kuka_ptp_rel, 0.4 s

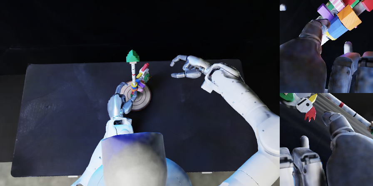R joints 102 -50 -29 75 -34 10 18, 553 -153 249, -10 86 -50, -97 1 23, 44, tips -50 -68 203, -48 -122 203, -26 -75 100, -5 -78 94, 13 -85 83. L joints 10 -9 59 92 -123 -35 -22, 508 39 139, 74 -61 -26, 64 77 0, 43, tips -47 71 198, -47 124 199, -25 76 99, -4 79 94, 15 84 84. Camera 67 -8 1231, 36 0 -93, -1 -100 -1

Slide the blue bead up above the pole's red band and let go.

R: GRIP(45.5)
L: PTP_REL {A1 1.09, A2 1.02, A3 -0.36, A4 -1.52, A5 -0.38, A6 -0.25, A7 0.04}
L: GRIP(41.8)
